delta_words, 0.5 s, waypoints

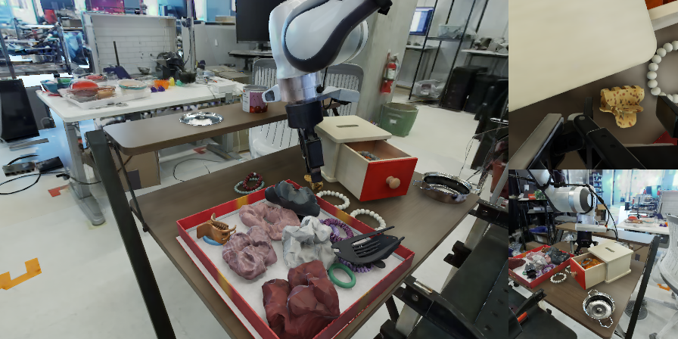R 147 307 582, 25 96 -15, -2 -15 -99, 64. Camera 336, 2 46 89, 100 -4 0

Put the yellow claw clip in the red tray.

R right 1 down 10 near 2 tipaway 0 close 1
